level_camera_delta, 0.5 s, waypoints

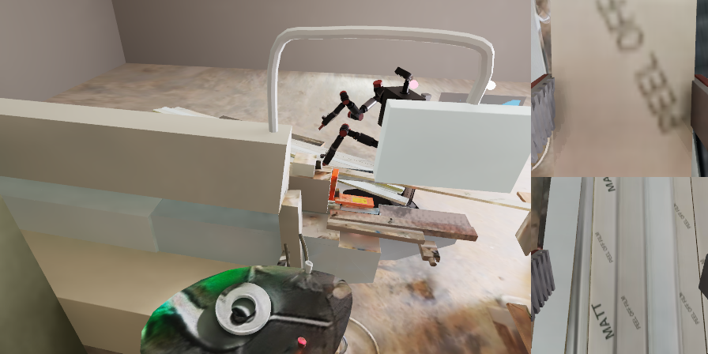R 451 1072 2373, -47 83 31, 57 1 82, 70. L 398 1162 1916, -34 93 14, 36 -1 93, 58. Camera 1412, 0 55 84, 100 0 0

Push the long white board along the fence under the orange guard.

R500500500500500500501 L651489371500496500459
